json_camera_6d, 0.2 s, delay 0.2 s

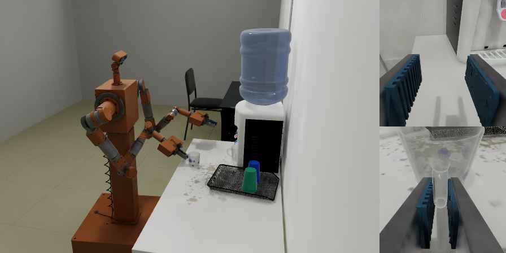R -24 182 2045, 80 55 -26, -47 31 -83, 10. L 164 -14 2286, 90 37 -23, -35 32 -88, 37. Base. Camera 922, 0 -94 -34
{"right": {"position": [-0.024, 0.182, 2.045], "rotation": [0.374, -0.779, -0.503, -0.475, 0.305, -0.826], "gripper": 0.010}, "left": {"position": [0.164, -0.014, 2.286], "rotation": [0.249, -0.874, -0.417, -0.353, 0.319, -0.879], "gripper": 0.037}, "base": [0.000, 0.000, 0.000]}

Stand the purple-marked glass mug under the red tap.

{"right": {"position": [-0.025, 0.163, 2.039], "rotation": [0.374, -0.779, -0.503, -0.475, 0.305, -0.826], "gripper": 0.000}, "left": {"position": [0.164, -0.014, 2.286], "rotation": [0.250, -0.873, -0.419, -0.354, 0.320, -0.879], "gripper": 0.035}, "base": [0.000, 0.000, 0.001]}
